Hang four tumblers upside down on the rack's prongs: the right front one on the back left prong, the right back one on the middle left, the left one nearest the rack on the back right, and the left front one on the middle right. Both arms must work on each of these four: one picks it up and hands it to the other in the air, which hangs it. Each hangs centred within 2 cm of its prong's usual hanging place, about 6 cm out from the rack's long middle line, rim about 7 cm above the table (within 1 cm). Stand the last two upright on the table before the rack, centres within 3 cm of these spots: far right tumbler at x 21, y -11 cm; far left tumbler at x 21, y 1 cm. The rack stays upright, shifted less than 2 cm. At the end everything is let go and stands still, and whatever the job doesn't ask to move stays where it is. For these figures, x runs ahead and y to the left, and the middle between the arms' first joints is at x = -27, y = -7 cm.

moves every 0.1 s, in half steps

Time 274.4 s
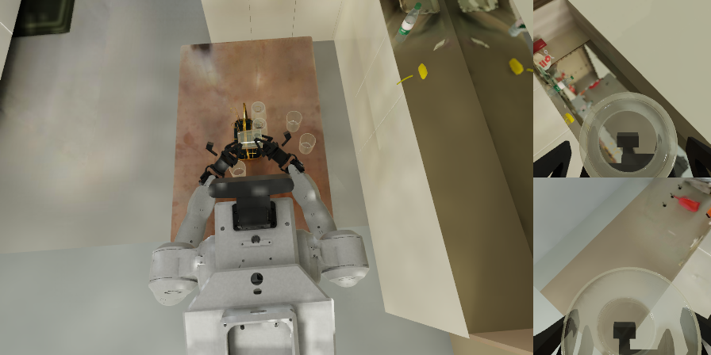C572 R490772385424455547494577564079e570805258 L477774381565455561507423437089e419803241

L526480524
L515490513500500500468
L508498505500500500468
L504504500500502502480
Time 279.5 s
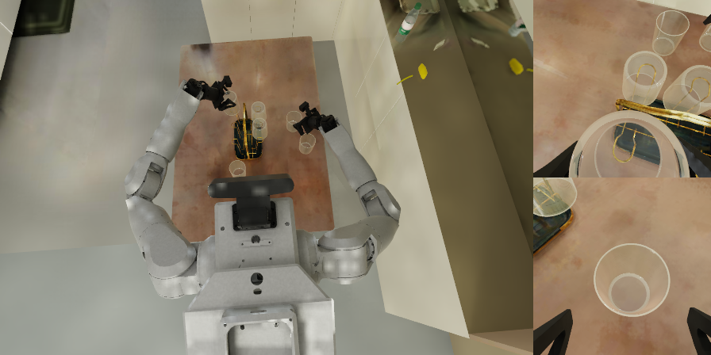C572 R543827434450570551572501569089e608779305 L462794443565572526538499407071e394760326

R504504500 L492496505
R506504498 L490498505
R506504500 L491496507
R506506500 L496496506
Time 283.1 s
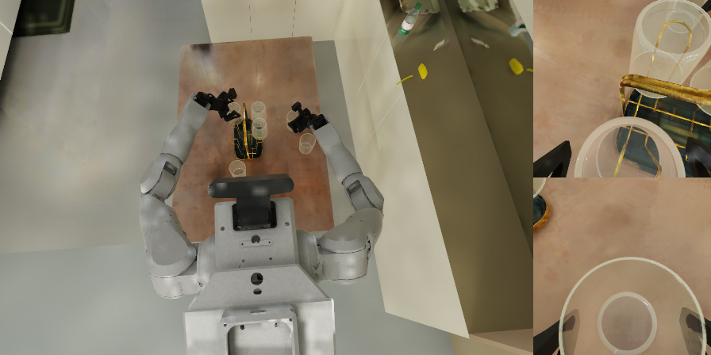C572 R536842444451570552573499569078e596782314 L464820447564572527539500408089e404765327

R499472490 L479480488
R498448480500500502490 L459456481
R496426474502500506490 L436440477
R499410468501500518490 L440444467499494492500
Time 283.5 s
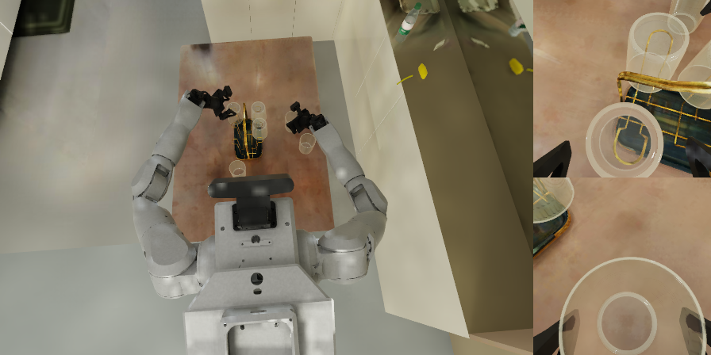C572 R534833439450570551572502569078e599782310 L458809444565571527539500408089e397765324

R493408459500500530490 L455454460495492484500
R476416446497498542490 L489480437492492471500
R463424435496496548490 L510496425489490465500e480556422
R454434428496496550490 L523500418489490461500e491566415
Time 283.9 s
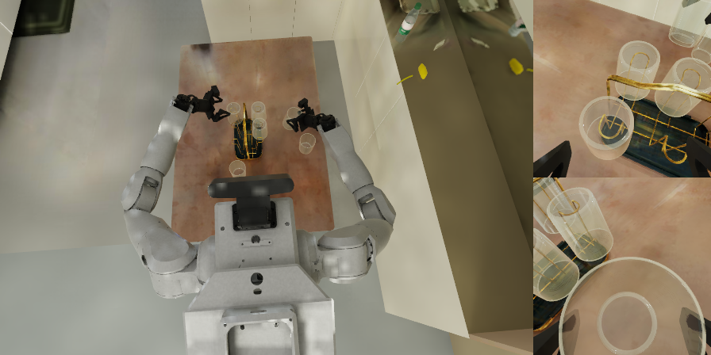C572 R532815431433554551570522568078e605784302 L454801435576558531544489411089e389769313

R466464451497498532490 L517508433490492469500
R460458451497498534490 L517502433491492467500
R474464472500498524490 L510500449492494473500
R463442461501498534490 L508492446492492471500
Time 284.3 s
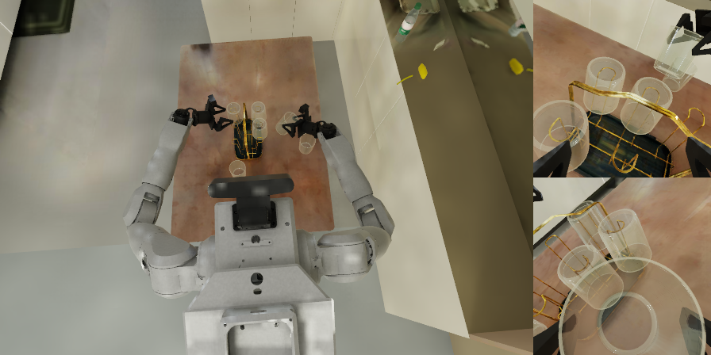C572 R526810422423541549563537568078e603788293 L458799424585541532545475414089e389778300

R474462476500500522490 L508498454494492477500
R461444459499498536490 L514486447494492469500
R469470465498496524490 L512498453494494475500
R458450454499496536490 L513502443492494471500
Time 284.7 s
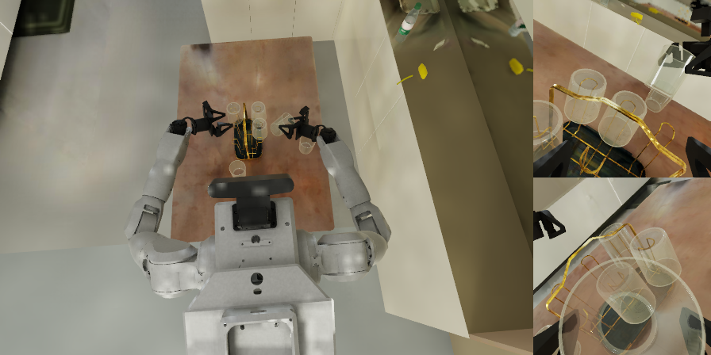C572 R521803416417528548555548568078e600792287 L459796416589526536544464418089e389784290

R472468472498500524490 L514500451494494477500
R461444461499500538490e459530457 L518488445494492469500
R470464470500498524490 L514496455494494475500
R455446456499496538490 L518492445493494467500
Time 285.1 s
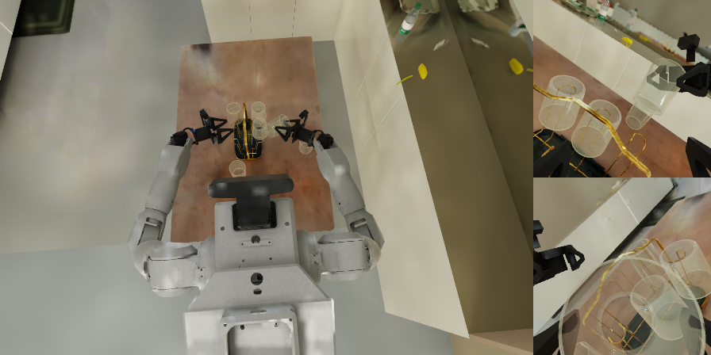C572 R515796410413513548546558567078e595796281 L461793408591511540540453421089e392789279

R467470467498496524490 L514498453494494475500e531532440
R463448457499498536490 L516488445495492467500e542538427
R474464472500500524490 L518496453494494475500
R459444459501500538490 L523490444493492467500
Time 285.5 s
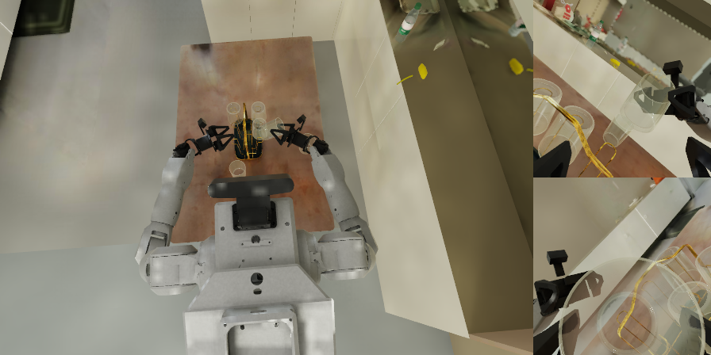C572 R509790404412499548535566566078e589799274 L464790399589495544534443425089e398795267

R470468468500498526490 L516496455494492475500
R458448454499498538490 L512484445493490467500
R472466468500498524490 L514494455494494475500
R463448459499500536490 L516486445495492467500
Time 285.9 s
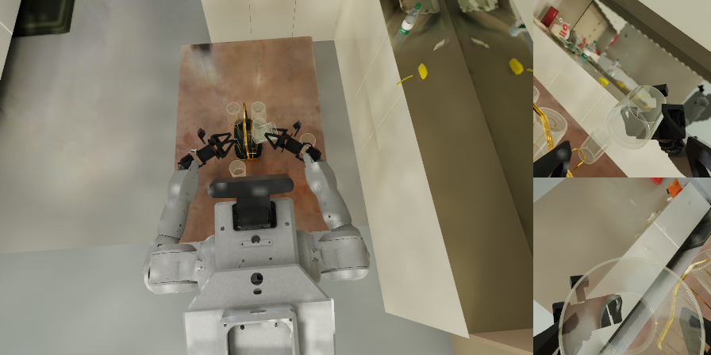C572 R502785397413484547522573565078e581802268 L466787390584480550526434429089e405799255

R474462474500500524490 L513494459494494475500
R461448459501498536490 L514482447493492467500
R472466470500498524490 L511490459494494475500
R473458466500498530490e447510466 L512484451496492470500
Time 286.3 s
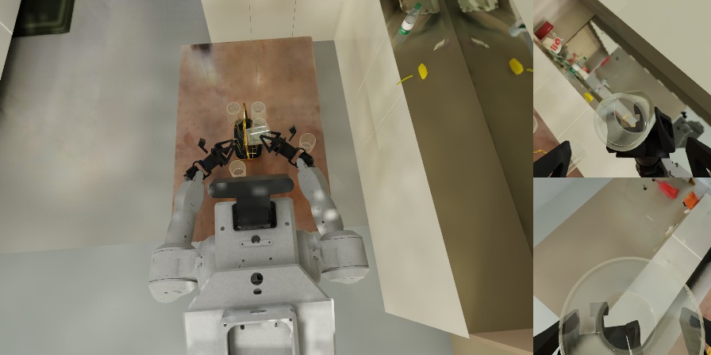C572 R496780391417470547509576564078e573804262 L468783382577466555516428433089e414802243

R467456461499500534490 L512486445493490465500
R469454461499500534490 L512486449492490469500
R470462468500498526490 L515494457494494477500e559502443
R489480483501498514490 L508500479497496490500e534502473
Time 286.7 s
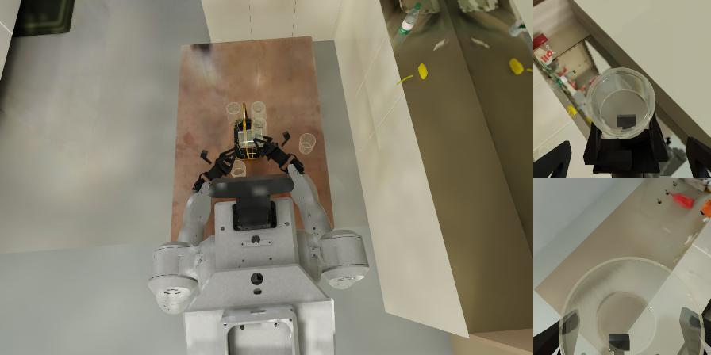C572 R489775385423458548496578563078e564806256 L470782373566456561506423437089e423802232

R504482496503500508490 L500500494
R510484499 L498496500
R506486498
R504486498
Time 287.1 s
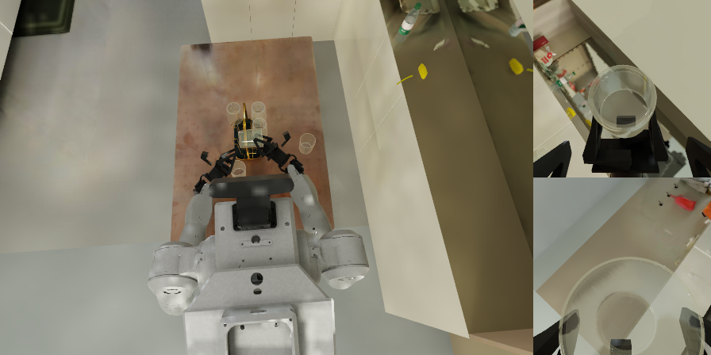C572 R489774385424456548495577563078e563806256 L470782372566456561506422437089e425803231

R504486496
R504490498
R502492498
R502494500
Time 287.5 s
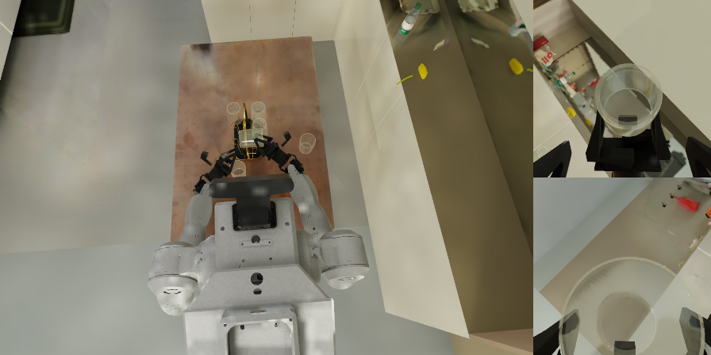C572 R490773385424455547494577564078e563806256 L470782372566456561506422437089e425803231

hold
hold
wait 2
L507490511
L515482519
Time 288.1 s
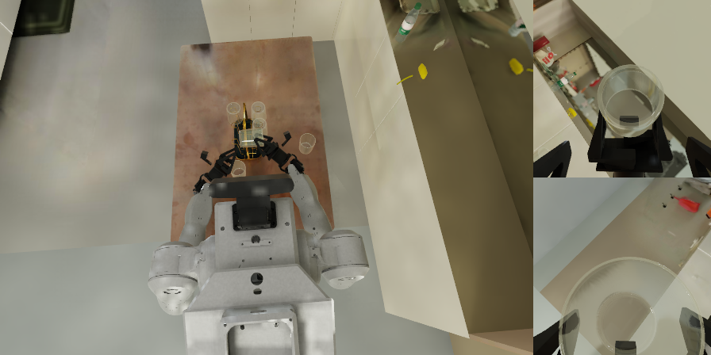C572 R490772385424455547494577564078e563806256 L470781374565456562507422437089e426803232

L526468532
L537462537
L543464538
L541466535
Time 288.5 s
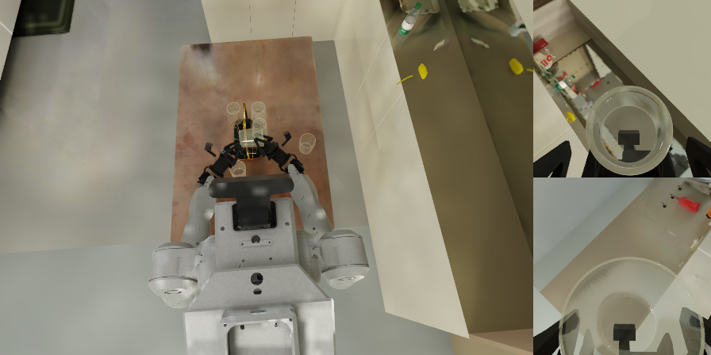C572 R490772385424455547494577564078e563806256 L476775381565456562507423437089e429805239

L534474531
L530478524
L517490513500502500468
L508500505500502500468
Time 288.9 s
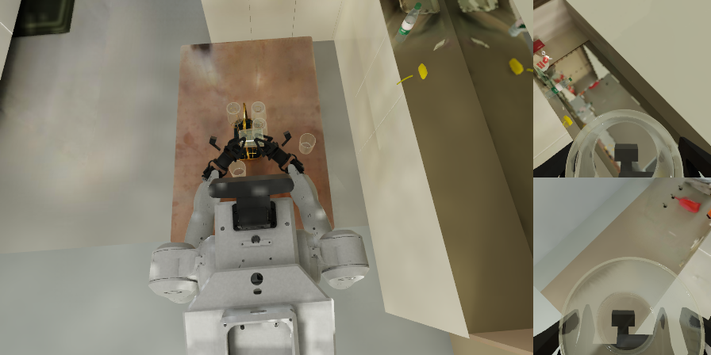C572 R490772385425454547494576564078e563806256 L480771385565455561507423437074e432806244

L504504500500500500480
R498504502 L504502498500500500487
R498504502 L504502496500502500487
R498504502 L502504496500502500487
R498504500500500498514
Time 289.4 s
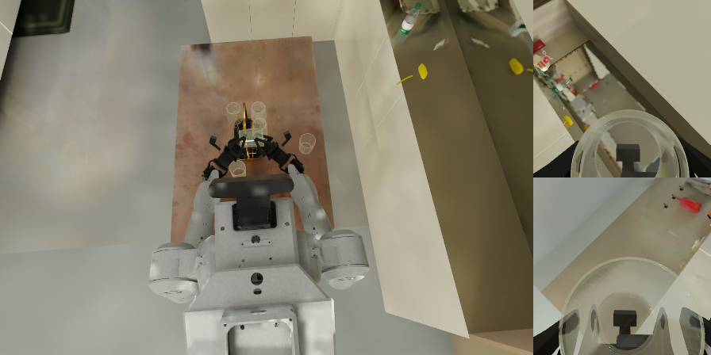C572 R490772385425454547493576564078e563806256 L480771385565455561507423437071e432806244

R500502500500500498513
R500502500500500500511
R500504498 L500494500
R500506498 L498494500
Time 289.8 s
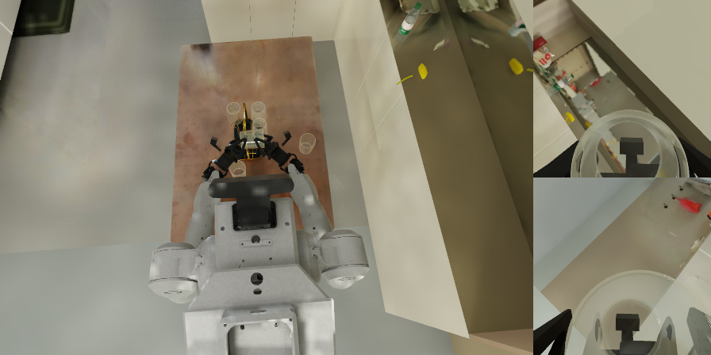C572 R490772385424454547494576564089e563806256 L481773385566457561507422437071e432806244

R500504498 L498494500
L498494500
R516502501 L500496502
R532502505
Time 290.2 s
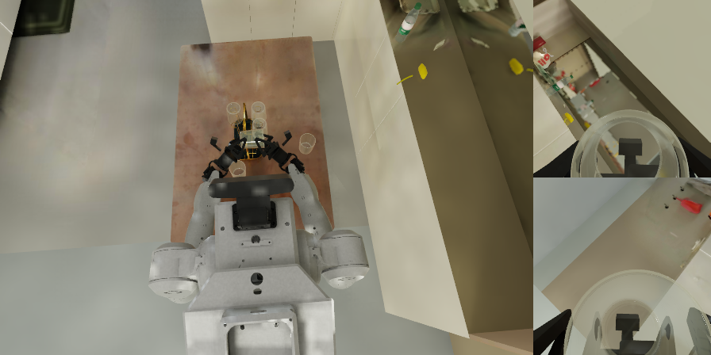C572 R492771385425453547493576565089e565806256 L481772385566456561507423437071e432805244

R566504507500500498500 L482498501
R588506509498500496500 L464500497
R596524510500500480500 L448504502501502508490
R592540509503500466500 L435510507503504516490
